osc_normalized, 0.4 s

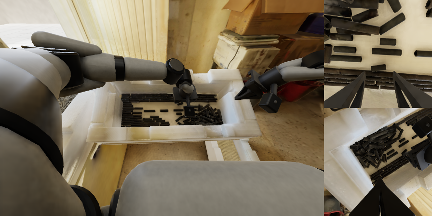R 387 -228 112, 26 40 -88, 27 85 46, 0. L 484 -38 -1, 36 2 -93, -11 99 -2, 49. Base. Camera 62 61 386, 70 0 -72, 1 -100 0

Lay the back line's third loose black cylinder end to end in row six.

[0.045, 0.020, -0.024, 0.106, 0.082, -0.035, 1.00, 0.024, 0.008, -0.030, 0.005, -0.003, 0.007, -0.12, 0.000, 0.000, 0.000]
